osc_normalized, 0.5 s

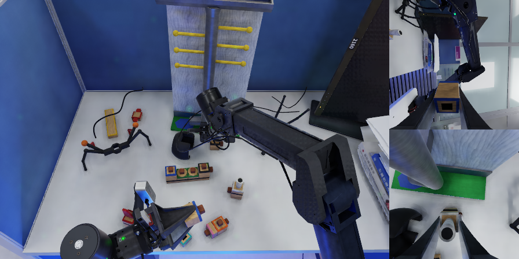R 519 -88 60, 50 -2 -86, -5 -100 0, 31. L 201 -4 219, 35 -92 16, -4 16 99, 31. Camera -2 2 703, 65 -3 -76, -3 -100 1

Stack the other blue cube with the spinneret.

[-0.038, -0.013, -0.141, -0.027, 0.071, 0.011, 1.00, 0.000, 0.000, 0.000, 0.000, 0.000, 0.000, 1.00]
